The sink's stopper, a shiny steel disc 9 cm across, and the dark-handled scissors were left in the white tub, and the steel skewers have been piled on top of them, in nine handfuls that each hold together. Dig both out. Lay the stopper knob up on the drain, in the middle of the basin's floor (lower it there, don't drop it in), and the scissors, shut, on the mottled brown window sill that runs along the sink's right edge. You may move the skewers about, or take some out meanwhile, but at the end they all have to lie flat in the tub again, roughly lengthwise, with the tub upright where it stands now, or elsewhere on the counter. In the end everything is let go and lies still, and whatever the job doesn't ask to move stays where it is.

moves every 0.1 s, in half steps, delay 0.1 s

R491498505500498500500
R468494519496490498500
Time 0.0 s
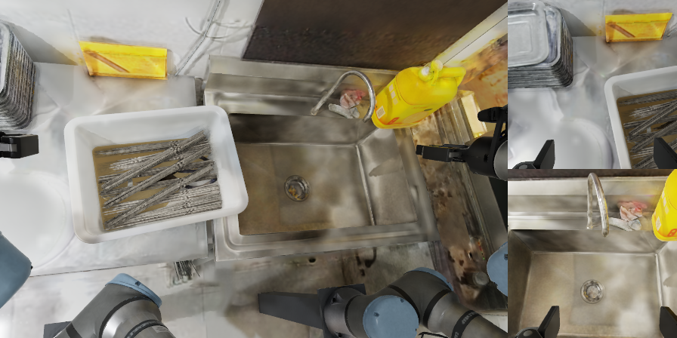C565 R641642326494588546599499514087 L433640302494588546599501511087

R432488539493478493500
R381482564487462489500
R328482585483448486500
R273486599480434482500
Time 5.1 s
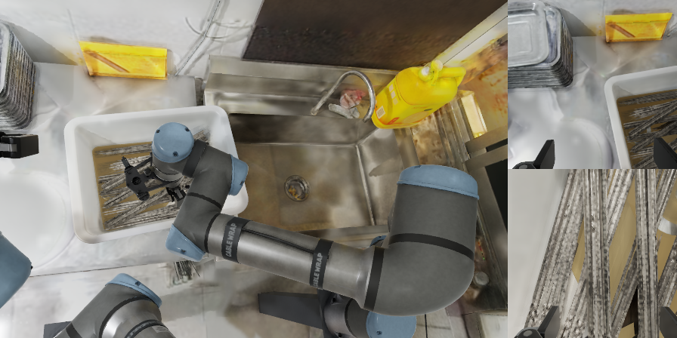C565 R499729313500600500445500583087 L433640302494588546599501511087

hold
hold
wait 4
R500502498500500500460
R500502498500500500460
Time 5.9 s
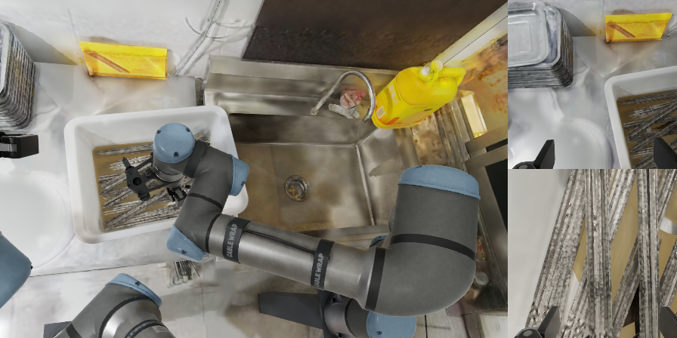C565 R499728313500600500445500583087 L433640302494588546599501511087

R500504496500500500460
R501506494
R503506494500500500465
R503506494500500500481
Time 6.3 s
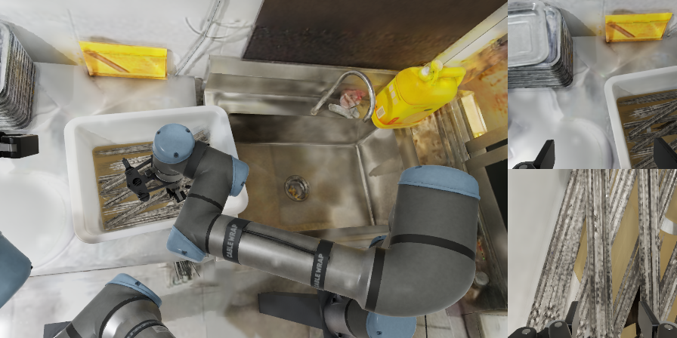C565 R499729313500600500445500583047 L433640302494588546599501511087

R503506494500502500490
R503506494500502500490
R502506496
R502506496
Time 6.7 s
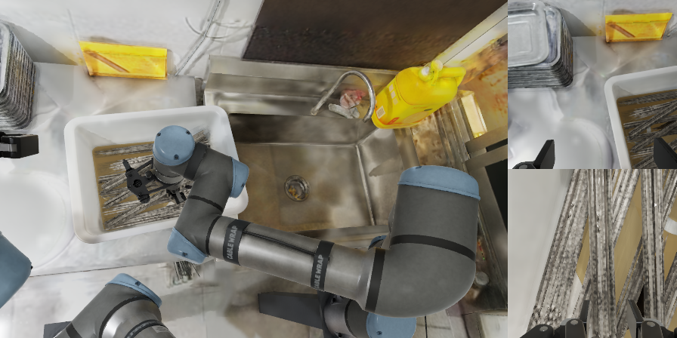C565 R499730312500600500445500584036 L433640302494588546599501511087

R502508496
R502508496
R502508496
R502508496
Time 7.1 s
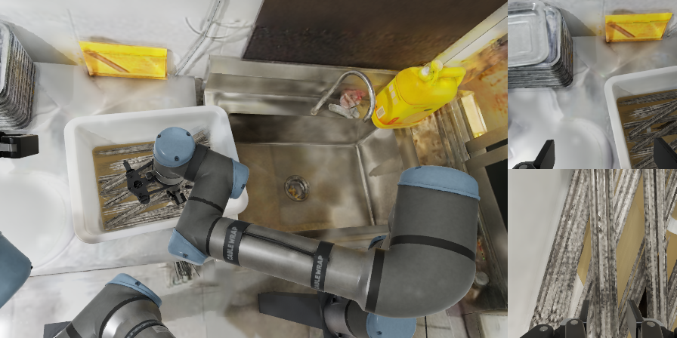C565 R500730312500600500446500584036 L433640302494588546599501511087

R502508496
R502508496
R502508496
R502510498
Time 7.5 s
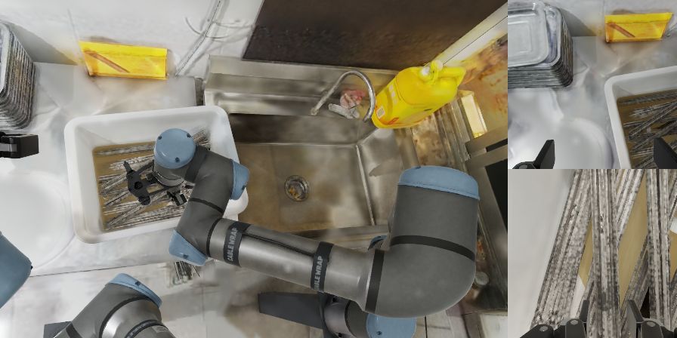C565 R500731311500600500446500584036 L433640302494588546599501511087

R500510498
R500510498
R500512498
R502514498
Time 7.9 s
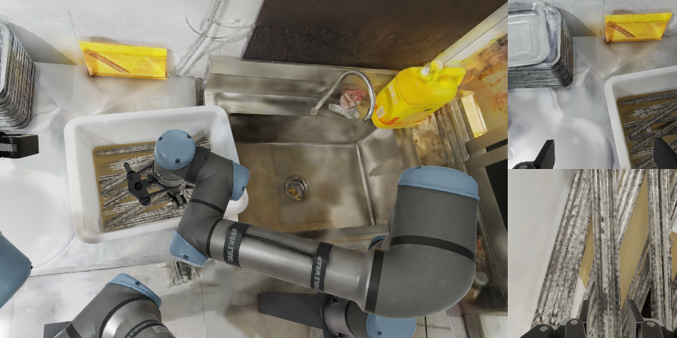C565 R500731311500600500446499584036 L433640302494588546599501511087

R502514500
R502514500
R502514500
R500514500
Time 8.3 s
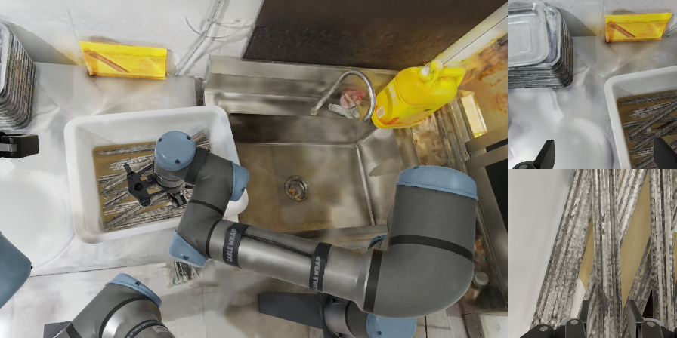C565 R500732311500600500446499584036 L433640302494588546599501511087

R502512500
R502512500
R502512500
R502514500
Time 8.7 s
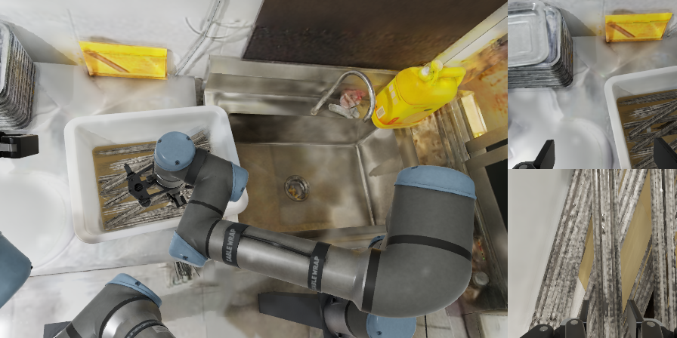C565 R500733311500600500446499584036 L433640302494588546599501511087

R502514500
R502514500
R502514500
R500514500
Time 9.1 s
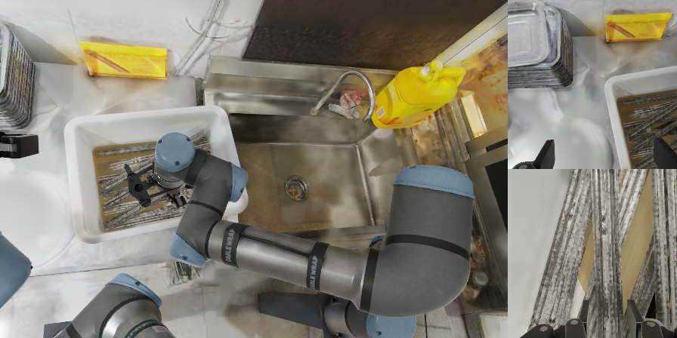C565 R500734311500600500446499584036 L433640302494588546599501511087

R500514500
R500512500
R502512500
R502512500
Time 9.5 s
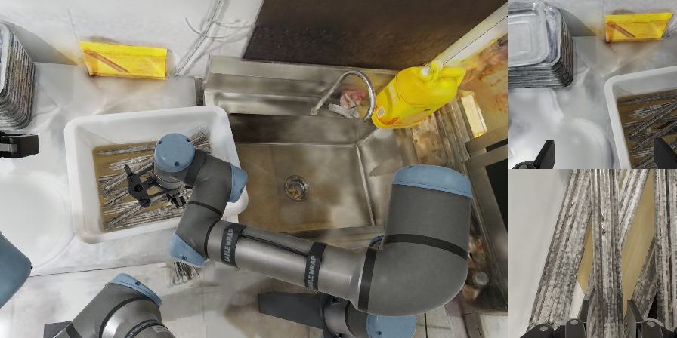C565 R500735311500600500446499584036 L433640302494588546599501511087

R500500500
hold
R500498500
R500496500
